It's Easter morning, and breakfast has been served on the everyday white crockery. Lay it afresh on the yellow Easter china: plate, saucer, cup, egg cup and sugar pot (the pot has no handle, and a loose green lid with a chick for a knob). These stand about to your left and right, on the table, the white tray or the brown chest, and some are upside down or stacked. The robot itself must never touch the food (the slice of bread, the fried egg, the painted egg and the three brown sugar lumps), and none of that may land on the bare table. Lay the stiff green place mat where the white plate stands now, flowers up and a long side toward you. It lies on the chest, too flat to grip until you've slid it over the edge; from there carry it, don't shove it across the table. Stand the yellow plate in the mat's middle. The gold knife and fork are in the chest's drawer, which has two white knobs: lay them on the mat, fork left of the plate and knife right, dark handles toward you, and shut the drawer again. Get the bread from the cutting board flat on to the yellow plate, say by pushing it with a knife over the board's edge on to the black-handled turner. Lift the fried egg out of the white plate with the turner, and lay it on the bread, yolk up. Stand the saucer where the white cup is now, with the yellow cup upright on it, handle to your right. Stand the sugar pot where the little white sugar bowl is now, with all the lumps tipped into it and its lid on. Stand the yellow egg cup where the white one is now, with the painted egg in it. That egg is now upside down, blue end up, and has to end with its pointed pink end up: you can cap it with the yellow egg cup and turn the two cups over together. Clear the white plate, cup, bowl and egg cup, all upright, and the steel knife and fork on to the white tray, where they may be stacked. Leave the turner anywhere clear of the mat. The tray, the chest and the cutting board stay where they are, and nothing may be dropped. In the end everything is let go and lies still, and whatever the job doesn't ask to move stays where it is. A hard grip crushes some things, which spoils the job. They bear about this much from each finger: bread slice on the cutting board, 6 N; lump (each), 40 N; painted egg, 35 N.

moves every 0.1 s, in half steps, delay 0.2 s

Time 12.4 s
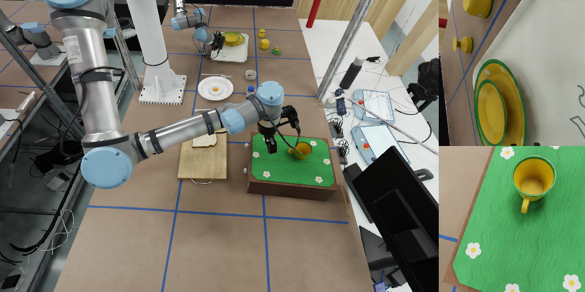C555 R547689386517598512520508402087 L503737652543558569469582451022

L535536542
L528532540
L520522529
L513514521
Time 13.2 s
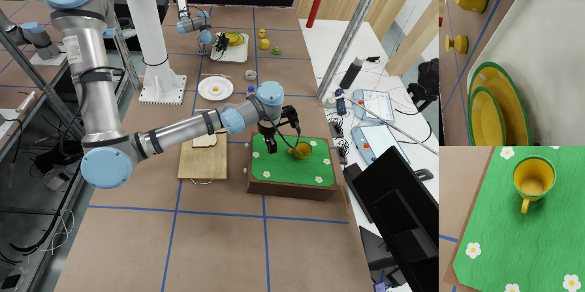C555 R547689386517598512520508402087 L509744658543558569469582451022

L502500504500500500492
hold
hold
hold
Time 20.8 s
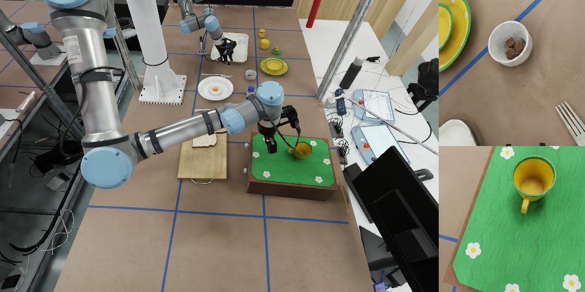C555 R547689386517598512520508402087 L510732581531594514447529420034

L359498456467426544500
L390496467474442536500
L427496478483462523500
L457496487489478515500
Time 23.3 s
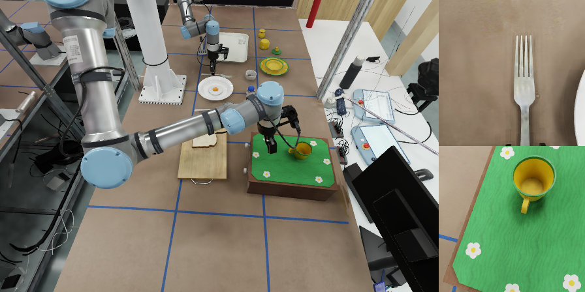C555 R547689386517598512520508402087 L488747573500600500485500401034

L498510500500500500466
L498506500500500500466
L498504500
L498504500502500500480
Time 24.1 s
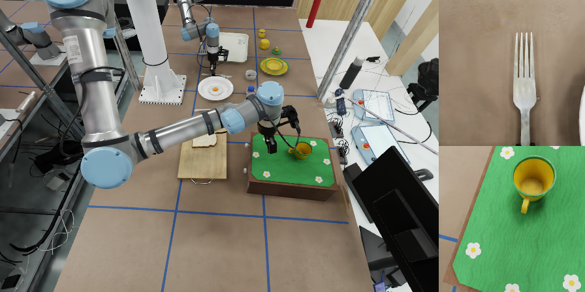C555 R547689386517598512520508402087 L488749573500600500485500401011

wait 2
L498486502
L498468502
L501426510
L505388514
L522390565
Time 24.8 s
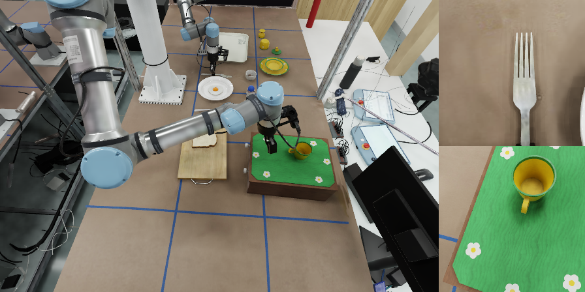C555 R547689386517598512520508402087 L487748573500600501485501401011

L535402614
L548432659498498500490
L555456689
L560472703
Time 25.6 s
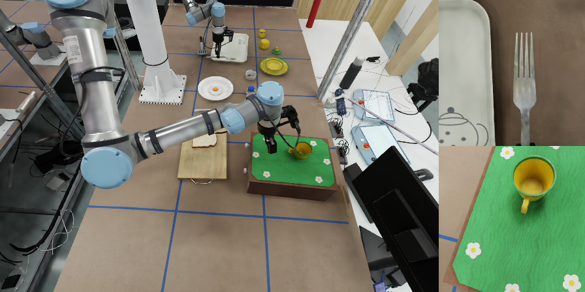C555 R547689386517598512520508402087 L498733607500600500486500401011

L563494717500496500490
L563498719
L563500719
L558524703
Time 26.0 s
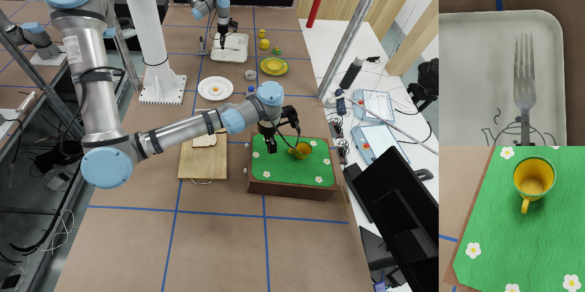C555 R547689386517598512520508402087 L506732632500600500487500401011

L553546687
L538570638
L526588593
L515582553
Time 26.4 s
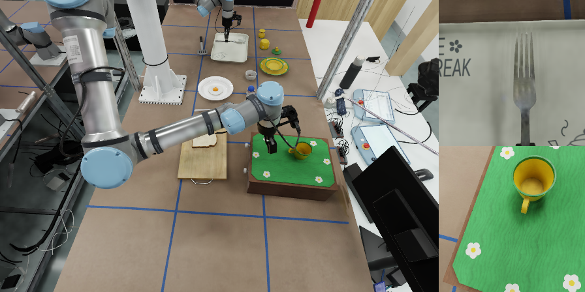C555 R547689386517598512520508402087 L513736656500600500488500401011

L508572528
L505548510
L502530502
L502516500
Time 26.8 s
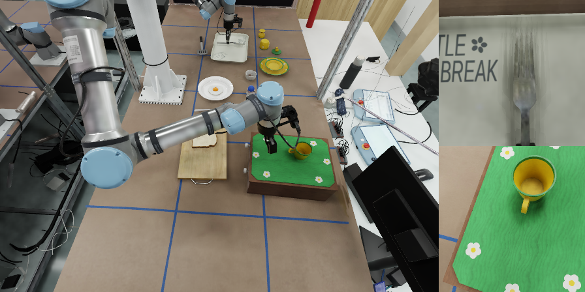C555 R547689386517598512520508402087 L514746663500600500488500401011

L500506498
hold
hold
hold
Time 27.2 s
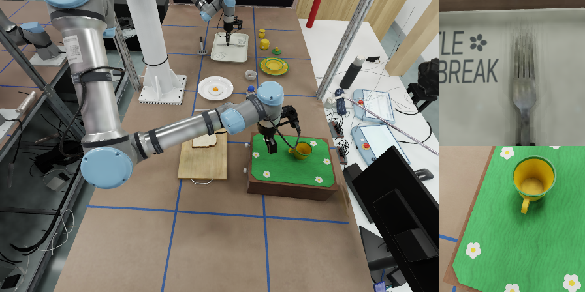C555 R547689386517598512520508402087 L514748663500600500488500401011

hold
L502498498500498500514
L500498500500498500514
L500498500500498500514
L500500500500500500514
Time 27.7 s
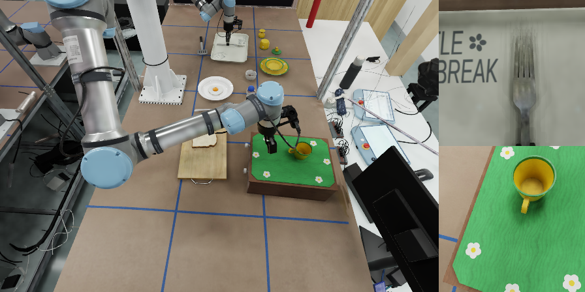C555 R547689386517598512520508402087 L514748663500600500488500401011

L500482500500500500507
L500464500
L495426490496498498500
L489392479494494498500
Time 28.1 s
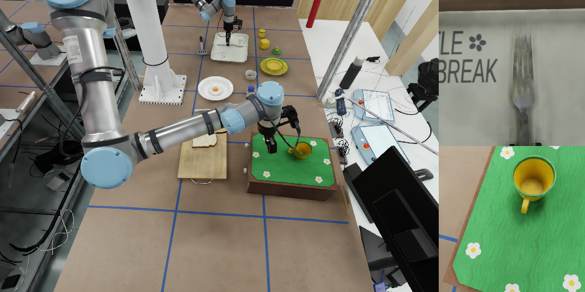C555 R547689386517598512520508402087 L514747662500600500489500401025

L466404428480484493500
L443426381469476490500
L424456340457466487500
L411476313451462485500
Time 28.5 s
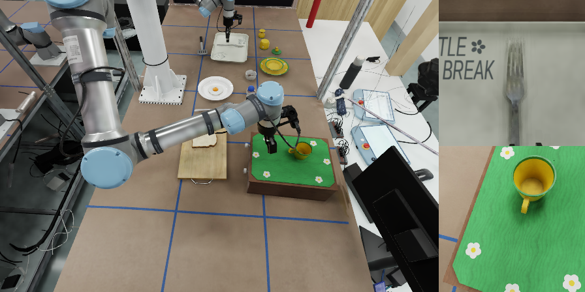C555 R547689386517598512520508402087 L512736657502600496493496400026

L406488299447458485500
L401494294445458485500
L399496290443456485500
L399496290443456483500
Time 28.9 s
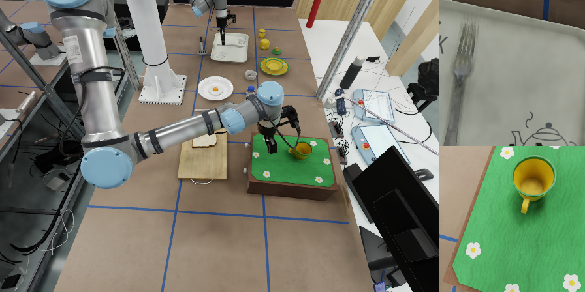C555 R547689386517598512520508402087 L502733635511597477507476403026

L399496290443456483500
L399494290443456483500
L399494288443456483500
L399494288443456485500
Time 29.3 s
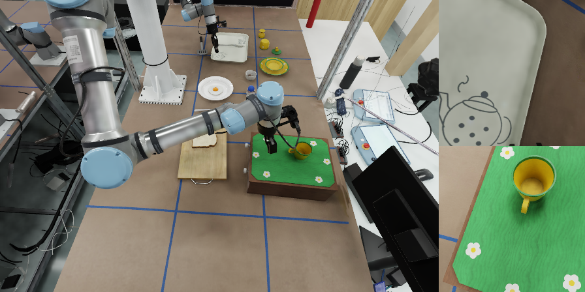C555 R547689386517598512520508402087 L491733609524588459521454414026

L399500292443456485500
L399502292443456485500
L404506305445458485500
L409510317449460485500
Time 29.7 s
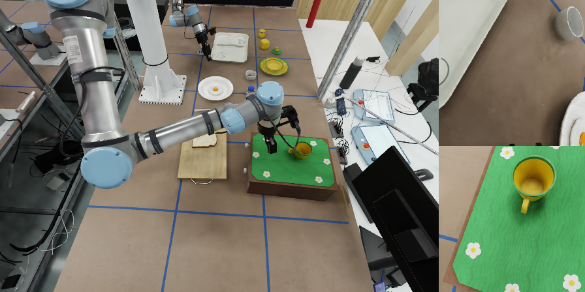C555 R547689386517598512520508402087 L479733583538574445531433432026

L425512352459468488500
L439512385467474492500
L459508424480484495500
L475506455488490497500
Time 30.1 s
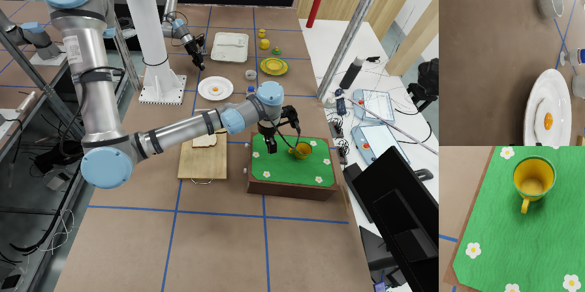C555 R547689386517598512520508402087 L469734562551560438536420452026

L487504477494494498500
L493504490
L496504496
L498504500
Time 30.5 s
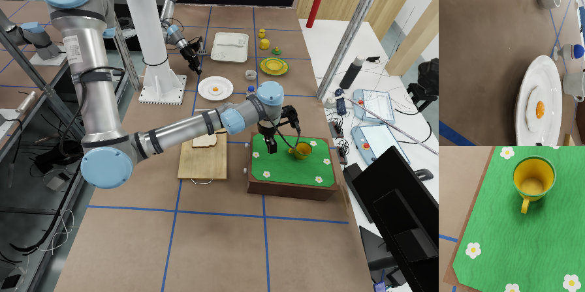C555 R547689386517598512520508402087 L466734557555556438537417458026

L498502500
hold
hold
hold
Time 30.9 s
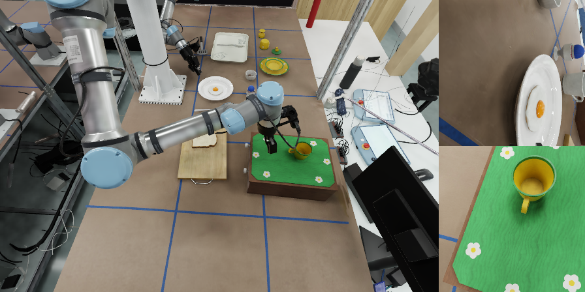C555 R547689386517598512520508402087 L466735557555556438537417459026

hold
L510508495
L519516491
L535528482500502500500
L546536473
L548538467
L546538465
L540534466
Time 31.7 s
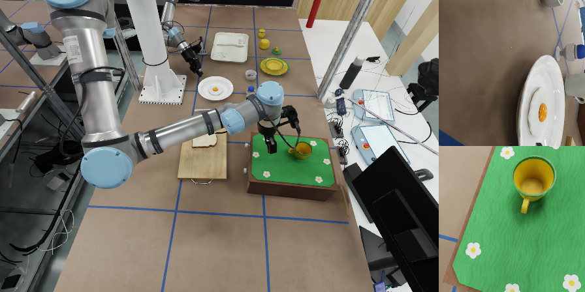C555 R547689386517598512520508402087 L470738554555556437537417458026

L534530468
L525522476
L517514485
L510506491500500500474
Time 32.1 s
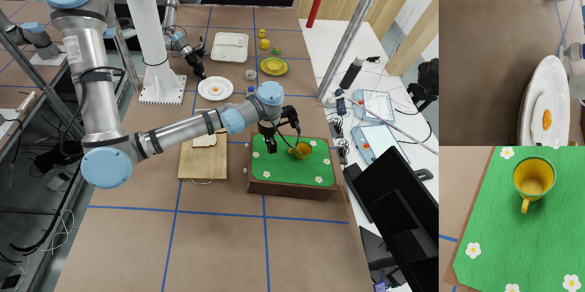C555 R547689386517598512520508402087 L474742550555556437537417458026

L506502496500500500474
L504500498500500500474
hold
L500500500500500500488
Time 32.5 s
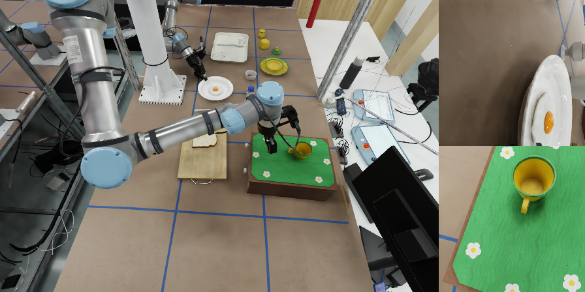C555 R547689386517598512520508402087 L476743549555556437537417458011

L500500500500500500493
L498500500500500500493
L498500500500500500493
L498486500
L498470500500500498493
L500446500491500490493
L500428500483502485493
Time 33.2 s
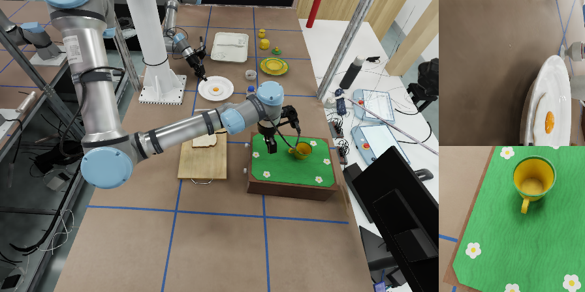C555 R547689386517598512520508402087 L476743549555556437537417458007

L505416520475502477493
L511408541468502474494
L519422581475500477495
L527438617481500485495
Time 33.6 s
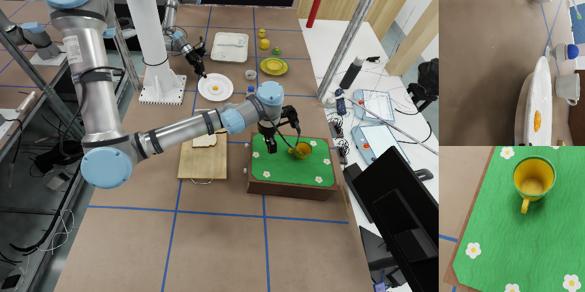C555 R547689386517598512520508402087 L476734550558547433530412464005

L535458644489498491495
L538468660494500496495
L542478668
L544484672
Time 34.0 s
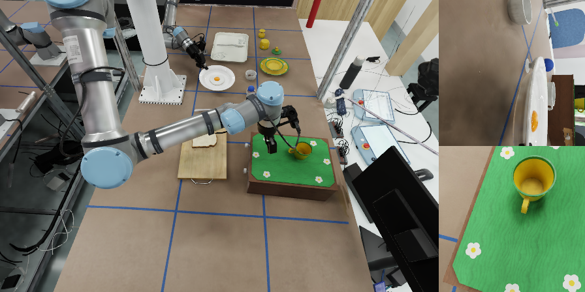C555 R547689386517598512520508402087 L479728564560538430525408471004

L542488674
L542492674
L542492674
L542494674
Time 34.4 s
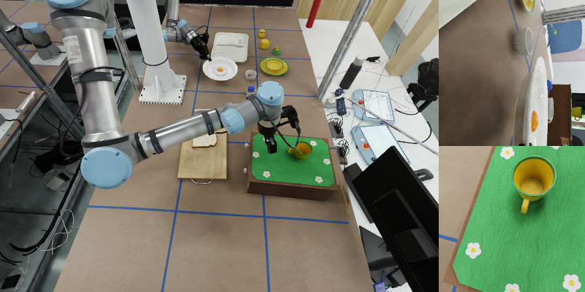C555 R547689386517598512520508402087 L484726585560538430525407471004

L543496676
L543498676
L543498676
L543498676
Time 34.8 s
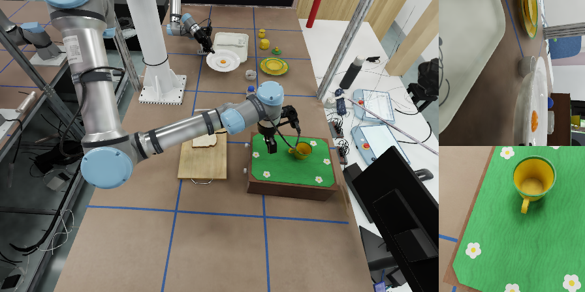C555 R547689386517598512520508402087 L489726605560538430525407471004

L543502676
L543504678
L540516672502500500495
L538524666504500502495
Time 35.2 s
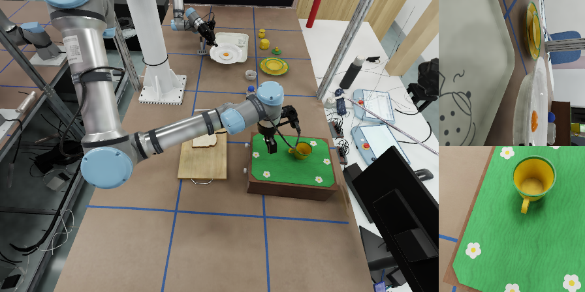C555 R547689386517598512520508402087 L495726626560538430525407472004

L530540632513500509495
L522552603519498517495
L514560567523498521495
L509564542528498524495
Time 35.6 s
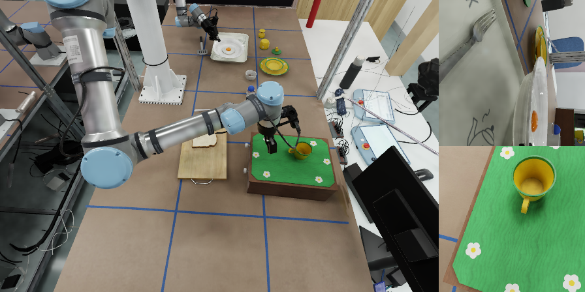C555 R547689386517598512520508402087 L499730644559541431526409469004

L505558524523500519495
L503552512517500515495
L500544506511500509495
L500538504506500506495
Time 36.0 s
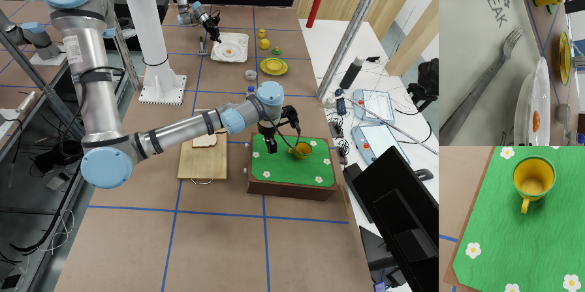C555 R547689386517598512520508402087 L500737649555553436534415460005

L500528500
L500518500
L500510498
L500506498
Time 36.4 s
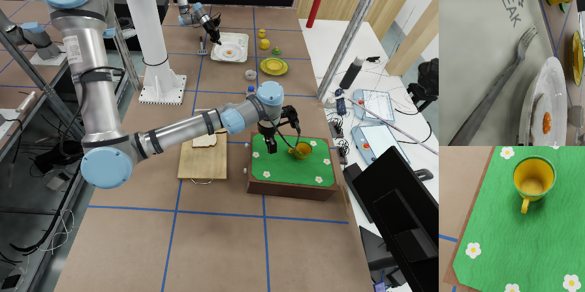C555 R547689386517598512520508402087 L500741650554556437536417458007

hold
hold
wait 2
L498498502500500500514
L496494502500500500507
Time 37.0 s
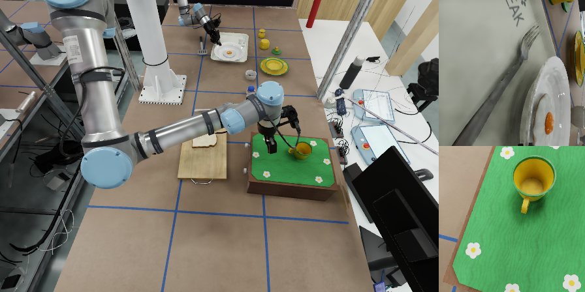C555 R547689386517598512520508402087 L500742650554556437536417458007

L489486513500500500507
L481476521500500500507
L470456536
L461440546
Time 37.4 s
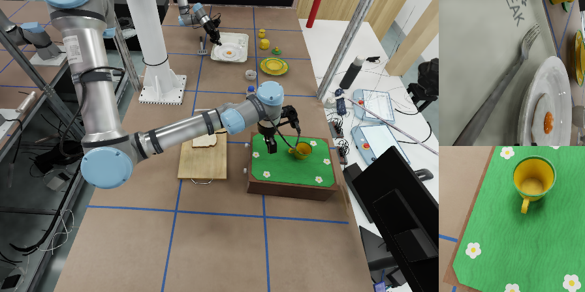C555 R547689386517598512520508402087 L499742650554556437537417457014

L456412527502502502500
L452390503506506504500
L460408436514512507500
L469434380523518511500
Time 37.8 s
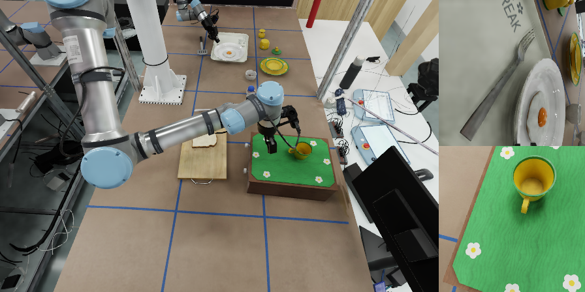C555 R547689386517598512520508402087 L494734655554557437537418457014

L476464331527522514506
L482482305531524516506
L485492289531526518509
L487496280533526518509
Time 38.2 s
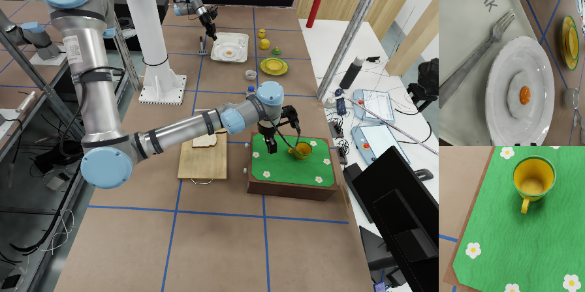C555 R547689386517598512520508402087 L491727640546565440537424446014

L487496278533526518508
L487496276533526518507
L487496276533528518508
L487496276533528518508
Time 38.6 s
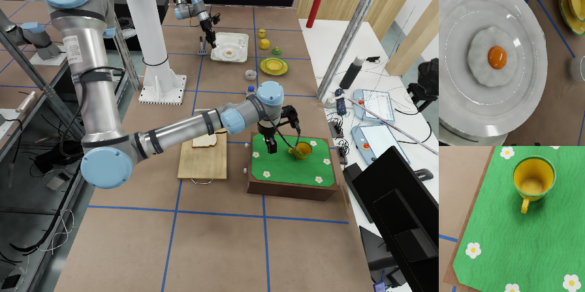C555 R547689386517598512520508402087 L489728613534576445536435433023

L487498276533528518507
L485496279533528518506
L485496277533526518500
L485496277531526518500
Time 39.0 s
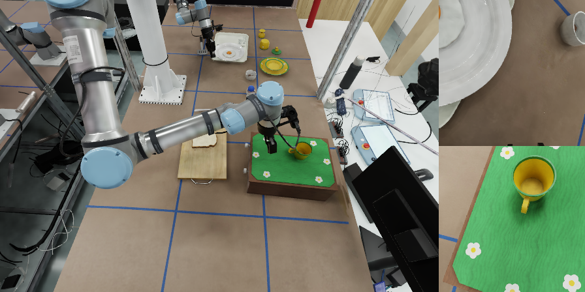C555 R547689386517598512520508402087 L487729586522586454532449420030

L485496277531526518500
L487500278533526518500
L487500278533528518500
L487498278533528518500
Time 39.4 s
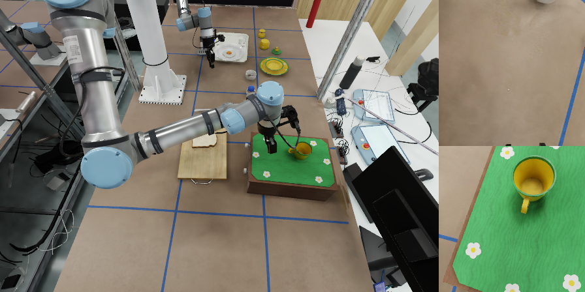C555 R547689386517598512520508402087 L485729559511593464526462411033

L487498278533528518500
L487498278533528518500
L487496276533526518500
L487496276533526518500
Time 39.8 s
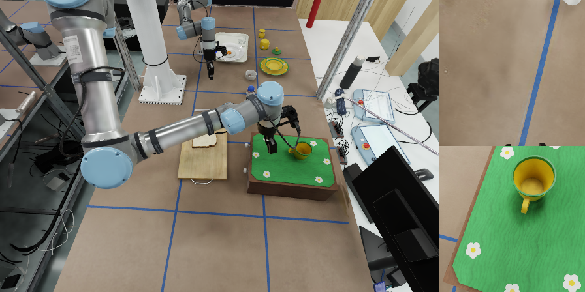C555 R547689386517598512520508402087 L484731529499598479516479404033

L487496290531526518500
L486496302529524516500
L486496341525520513500
L488496374519516511500
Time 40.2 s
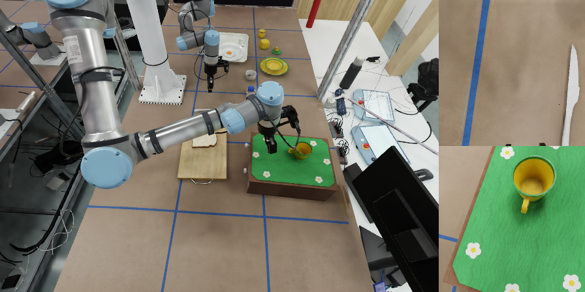C555 R547689386517598512520508402087 L483731506491599491508492401033

L491496418512510507500
L493496450506506504500
L494498472
L497498486
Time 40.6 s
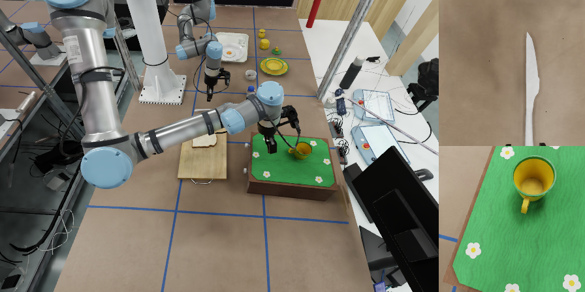C555 R547689386517598512520508402087 L482731492487599499502500400033

L498500492
L498500496
hold
hold
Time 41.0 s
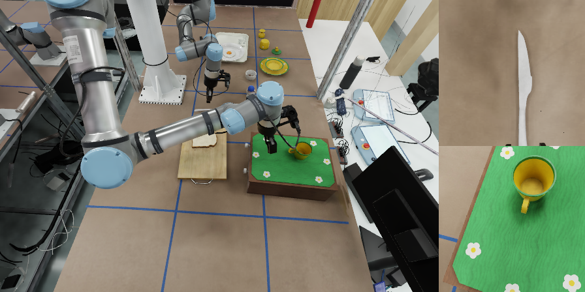C555 R547689386517598512520508402087 L482730491486599500502500400033

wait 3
L502516500
L506532500
L506560500500502502500
L506584502
L504590500
L500588500
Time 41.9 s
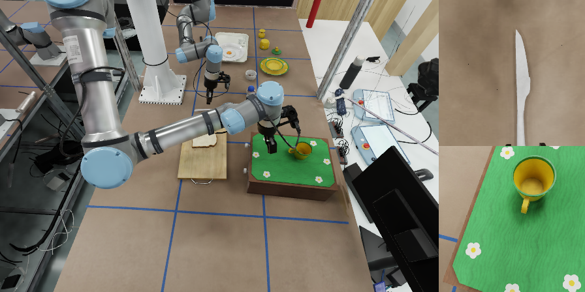C555 R547689386517598512520508402087 L482735491486599500501500400033

L496576500
L494566500
L496546500
L498530500
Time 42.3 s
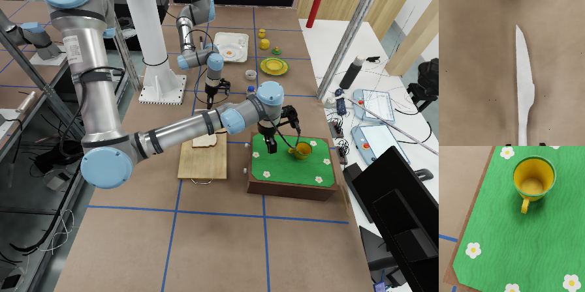C555 R547689386517598512520508402087 L482745490486599500500500400033

L498516500500500500466
L500508500500500500466
L500504500500500500466
hold
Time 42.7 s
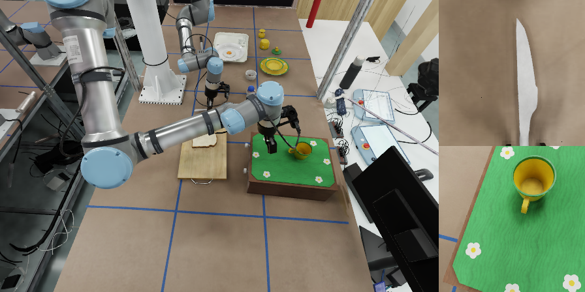C555 R547689386517598512520508402087 L481749490486599500500500400033

L500498500500500500481
L500496500500500500489
L500496500500500500489
L500496500500500500489
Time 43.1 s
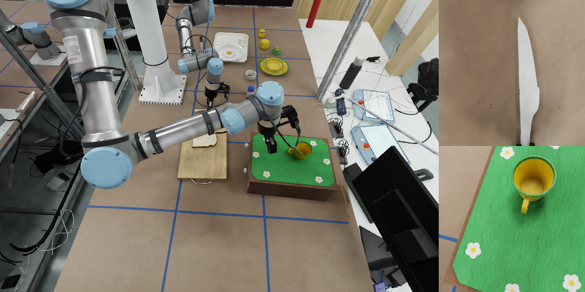C555 R547689386517598512520508402087 L481749490486599500500500400010

hold
hold
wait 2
L500484502
L500466502
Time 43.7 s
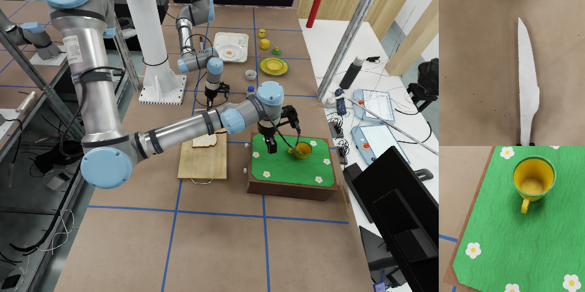C555 R547689386517598512520508402087 L481749490486599500500500400010

L506436530
L512412559
L523410611
L529418653502502500490
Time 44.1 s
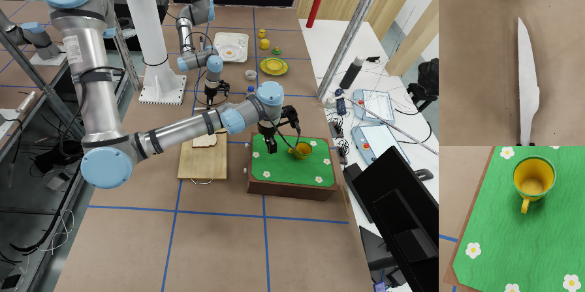C555 R547689386517598512520508402087 L481743492486599499500499400010

L535438688
L539458708502504500490
L539474720
L542484726500506500490
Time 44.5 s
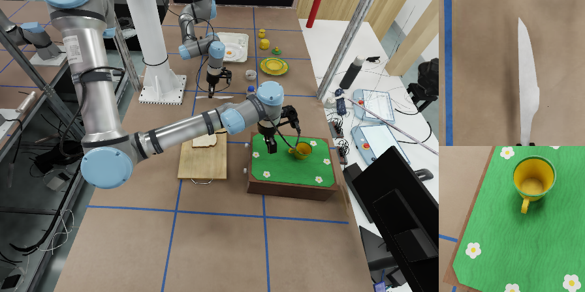C555 R547689386517598512520508402087 L485734510486599500500500400010

L542492730
L542496730
L542498732500504500490
L540498730
